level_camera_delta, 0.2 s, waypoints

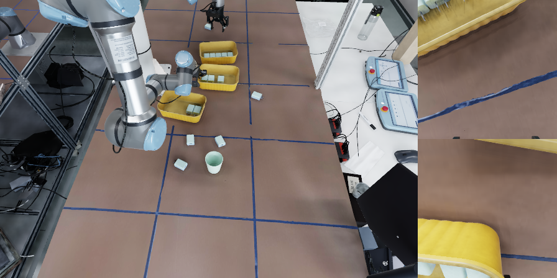R -72 961 1111, 15 82 55, -99 11 11, 8. L 49 949 1561, 0 100 0, -92 0 39, 78. Camera 1017, -1 82 57, 100 1 0

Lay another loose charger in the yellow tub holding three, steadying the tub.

R500500500500500500492 L466503618500512500499
